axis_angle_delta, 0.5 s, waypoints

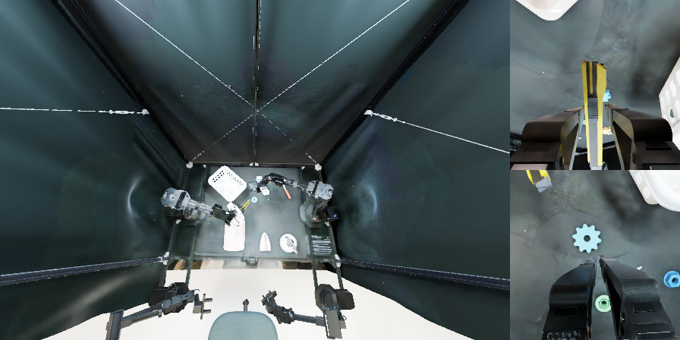R 136 -28 139, -16 41 -90, 94 35 -1, 2. L 18 73 107, 41 -40 -82, 70 71 0, 20. Camera -241 1 1259, 45 -1 -89, 1 -100 2

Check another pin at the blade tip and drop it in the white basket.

right position: -5.0 2.5 2.5; rotation: 0.01 -0.08 -1.00 10.7; gripper: 0.0
left position: 0.0 0.0 0.0; rotation: -0.28 0.75 0.60 0.1; gripper: 0.0
